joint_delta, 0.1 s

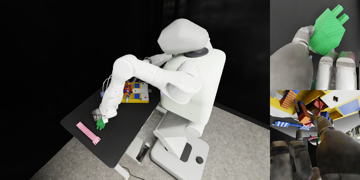R joints 62 -39 11 78 -126 -11 11, 481 -43 113, 16 40 -90, -79 -50 -36, 34, tips -48 -74 198, -45 -117 199, -24 -79 96, -4 -83 91, 16 -88 80. L joints 115 -9 -111 87 -22 -38 1, 443 403 80, -7 26 -96, 98 22 -1, 50, tips -49 66 199, -49 128 200, -25 76 100, -5 79 94, 14 82 85. Camera -22 656 935, 36 -57 -74, -84 -54 0

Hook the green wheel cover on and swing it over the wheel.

R500500500500500500500503t500499500i500500500r500500500l500500500 L483492480460456476549484t500500500r500500500
